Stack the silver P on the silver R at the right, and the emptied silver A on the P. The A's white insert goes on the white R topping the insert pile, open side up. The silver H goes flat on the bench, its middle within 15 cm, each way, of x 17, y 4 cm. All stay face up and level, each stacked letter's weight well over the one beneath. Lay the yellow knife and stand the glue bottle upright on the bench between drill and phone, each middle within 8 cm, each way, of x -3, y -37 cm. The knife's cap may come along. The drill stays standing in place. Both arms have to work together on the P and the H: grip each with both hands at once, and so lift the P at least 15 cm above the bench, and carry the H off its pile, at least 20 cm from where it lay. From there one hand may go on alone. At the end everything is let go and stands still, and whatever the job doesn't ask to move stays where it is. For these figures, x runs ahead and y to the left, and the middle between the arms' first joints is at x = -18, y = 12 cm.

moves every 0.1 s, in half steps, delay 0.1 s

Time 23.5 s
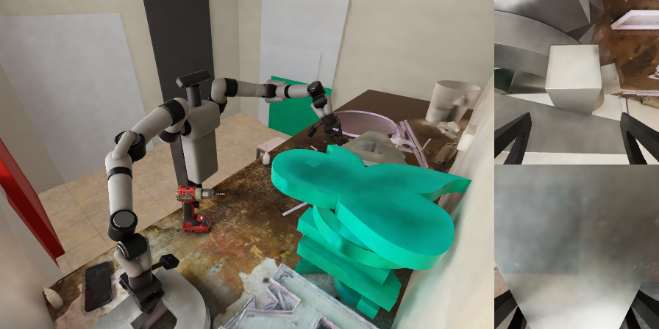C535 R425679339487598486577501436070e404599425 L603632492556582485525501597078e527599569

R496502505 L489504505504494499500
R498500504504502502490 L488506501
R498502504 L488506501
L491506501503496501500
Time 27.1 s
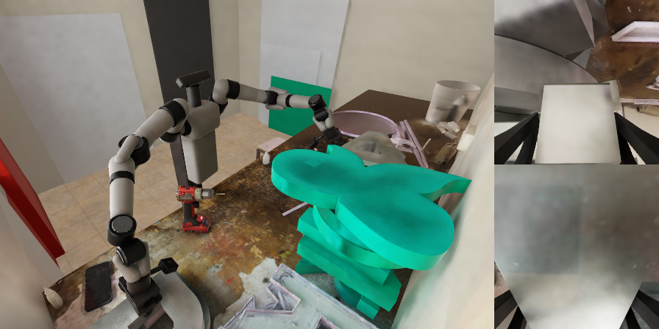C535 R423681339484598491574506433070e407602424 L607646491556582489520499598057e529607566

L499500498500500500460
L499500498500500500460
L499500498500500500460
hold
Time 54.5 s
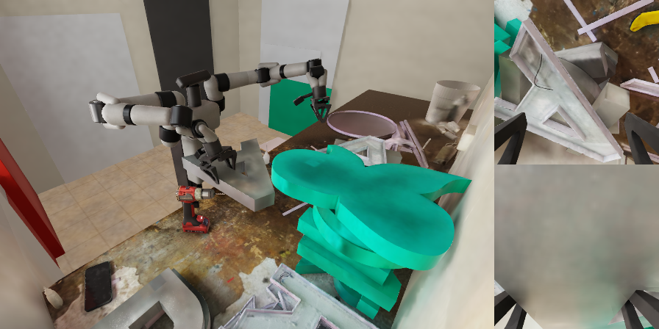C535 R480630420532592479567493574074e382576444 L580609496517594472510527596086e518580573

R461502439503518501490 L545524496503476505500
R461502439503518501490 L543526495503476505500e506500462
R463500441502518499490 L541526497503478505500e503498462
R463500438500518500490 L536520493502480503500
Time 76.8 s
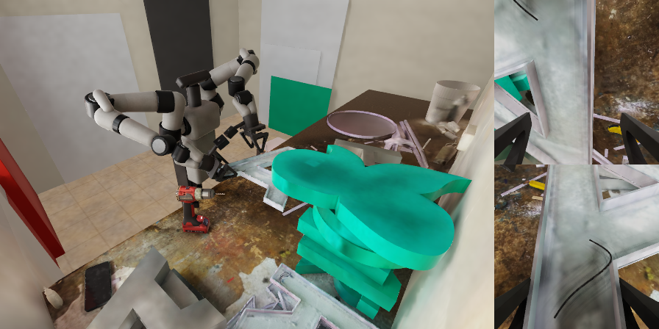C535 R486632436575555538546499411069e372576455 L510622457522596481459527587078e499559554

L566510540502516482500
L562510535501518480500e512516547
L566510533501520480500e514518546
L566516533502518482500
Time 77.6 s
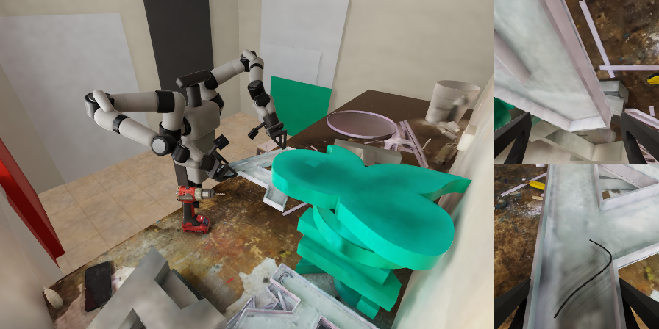C535 R486632436575555538546499411069e372576455 L536626470542587474494531595078e501563570

Re497512499 L571512534502516484500
R483498490 L570512532502516484500e514524532
R466494482501500497490 L568514534503518486500e516526530
R446502466501508497490 L568514534504518488500
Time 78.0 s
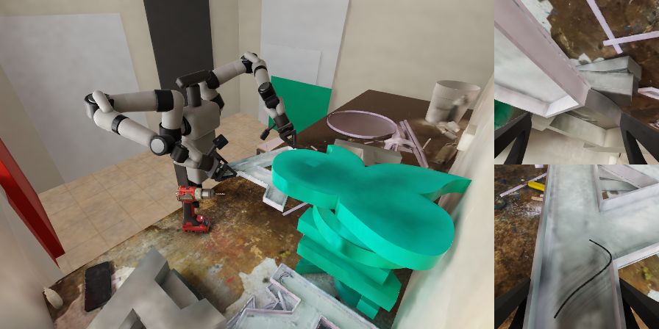C535 R484630435575554538546498411069e371577457 L550628476548582469511529595078e502566576

R437506453502512499490 L570508532504516488500
R436504451502514499490 L572508531505516489500
R441502455502514499490 L569510531506516491500
R441504455502514499490 L567510532508516494500
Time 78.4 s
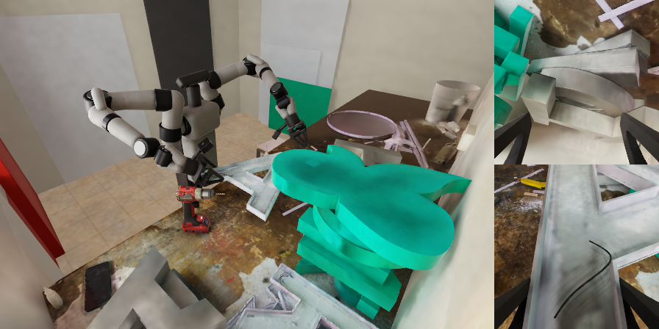C535 R473630427579553532540497408069e367576464 L564630481551579465526525593078e504570578

R440504451502516499490 L568504529508516494500e524522500
R442506450503520498490 L567502527509514496500e528524495
R445506450502520496490 L563512530512514499500
R448506448502522496490e497492521 L562512528512512499500
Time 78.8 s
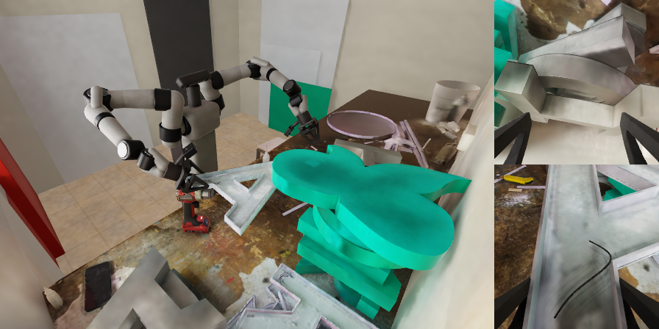C535 R463630417582552523529496404069e364576469 L578630487550579464538517591078e509573578

R452506446503526498490e501490516 L553506518510512501500
R455510441504530499490 L544502511511510502500
R458516437506532498490 L544502516511508502500
R463514431503534498490 L541502514511506502500
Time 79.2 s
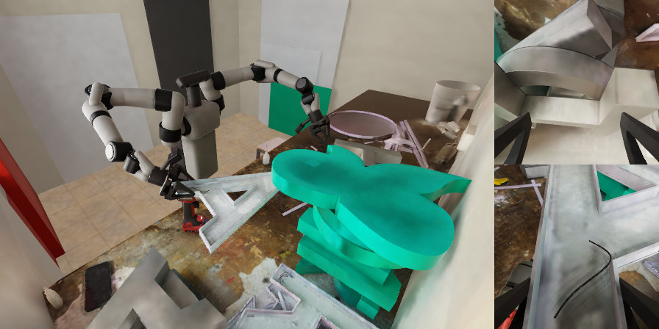C535 R455630406585551509513495401069e364574472 L589631493548582468544510589078e513576573

R470518431503536498490 L538502513511504502500
R480520431506536498490 L533502509509504503500e524520472
R489522430506536498490 L530504509509504503500e524522472
R505522432504534499490 L529510514509500503500
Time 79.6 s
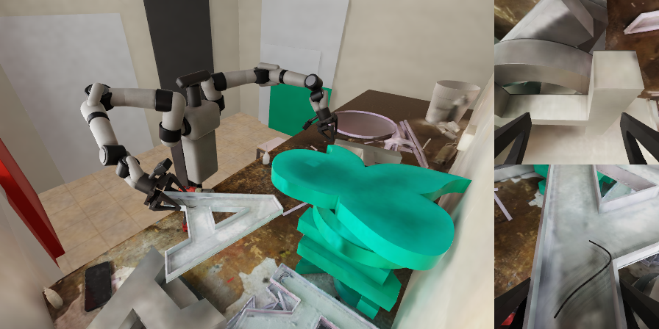C535 R450631391586550488488496401069e365574470 L598629496546584472546504589078e517578567

R513520433502532499490e523498458 L527510515509500503500
R521524438503528501490e526500453 L523502509507500503500
R525530440504526499490 L521500505507500503500
R532536447506522501490 L519502507507498503500
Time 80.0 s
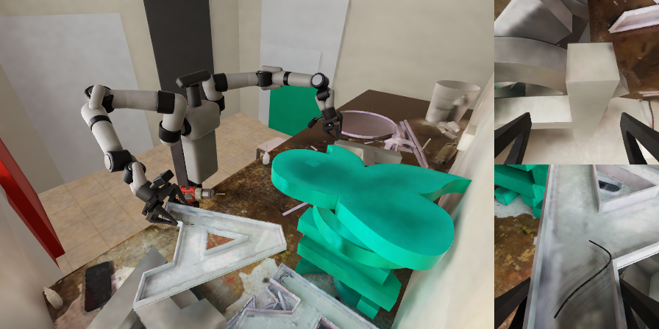C535 R453633377581549469467495406069e370574461 L604630500545586478545499589078e519581561

R535526445503522501490 L517506508504498502500
R544526451502518499490 L512504504504500502500
R548530456503514501490 L511502505
R549534462504512502490 L502504499
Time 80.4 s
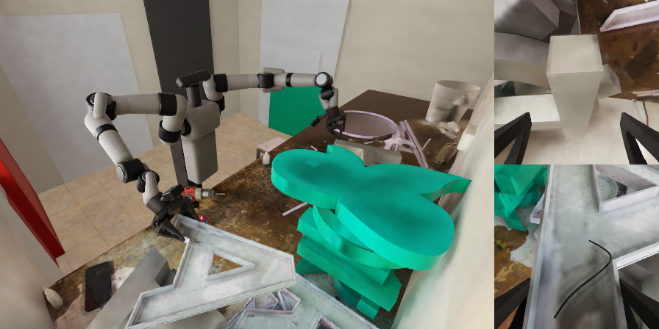C535 R462637367577549458454496411069e376577451 L608629502545587481544497590078e521582556

R552532463503510501490 L498506497
R555532468503508501490
R556534472504506502490
R559534477 L498502497
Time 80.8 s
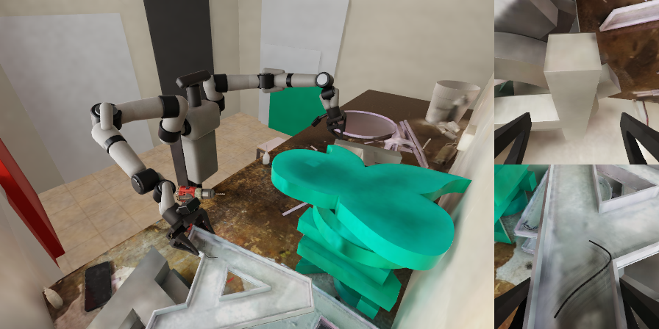C535 R473641359574549454449497414069e384582440 L608629502545587481544497590078e521582555

R559534477 L498502497
R559534480
R561536483
R559534487
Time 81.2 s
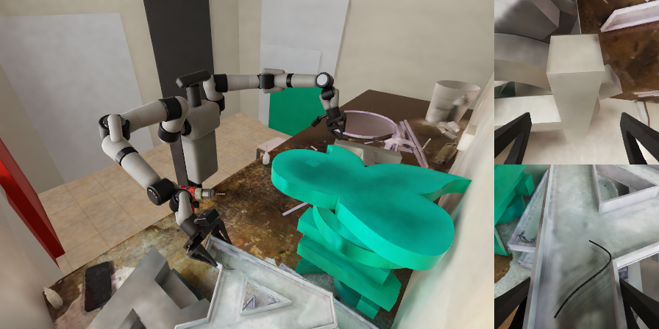C535 R485646354574549454448498415069e392589432 L608630502545587481544497589078e521582555

R555534489499498503490e535544469
R552532491e532544472
R545540496501496504490
R539548500503496508490
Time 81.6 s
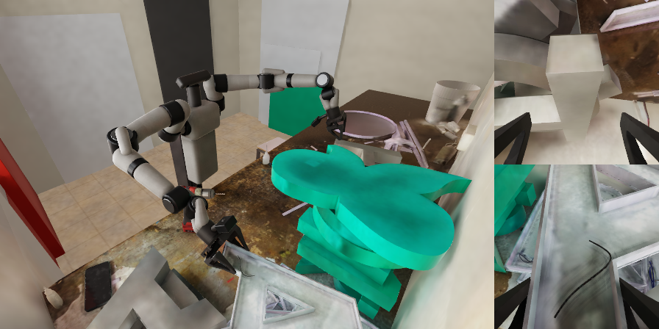C535 R497650351575547454449498414069e399597427 L608630502545588481544497590078e521582555

R541536497501496504490
R543522500499494503490
R542518501498494501490
R536524503499494503490
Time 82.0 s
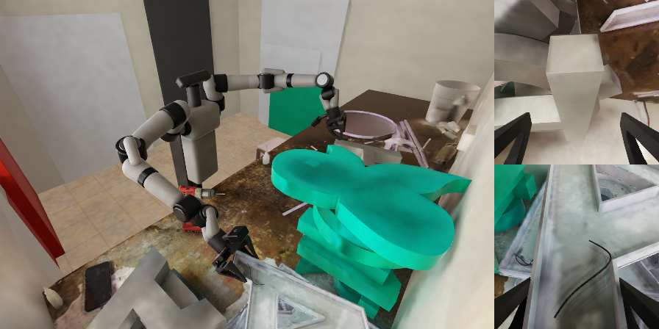C535 R503656350575549455450498414069e405603424 L608630502545588481544497590078e521582555

R535528505501494504490
R532526505501494504490
R531520506499494503490
R522514507
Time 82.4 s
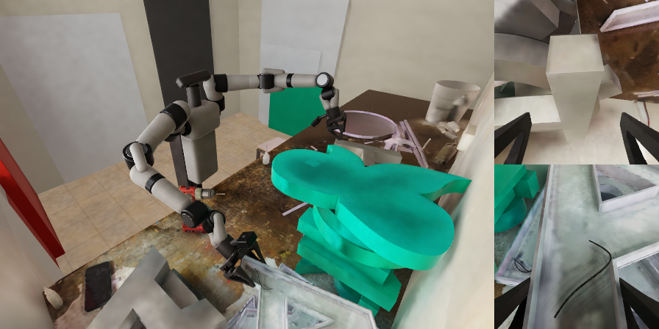C535 R509661349576549457451498413069e410608422 L608630502545588481544497590078e521582555

R517514508
R516512506
R515512504
R515508504
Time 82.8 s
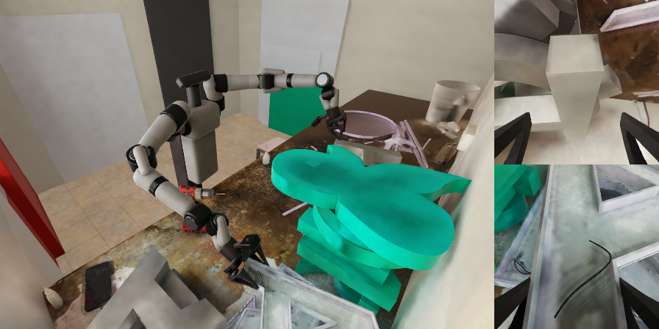C535 R511664349576549457452498412069e412610422 L608630502545588481544497590078e521582555

R512506504
R512506504
R511510505499494503490
R512512507499494503490
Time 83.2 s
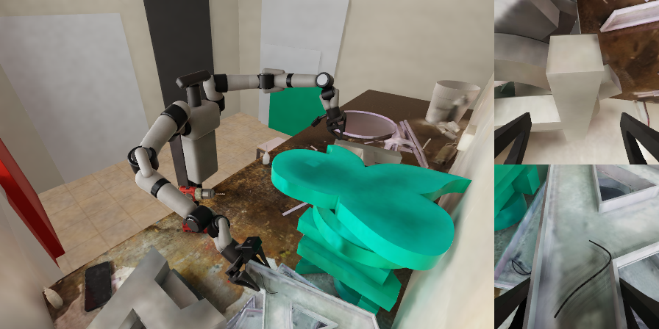C535 R511666349576549457452498412069e413611422 L608630502545588481544497590078e521582555

R512506507
R510500508
R509496506
R508496504
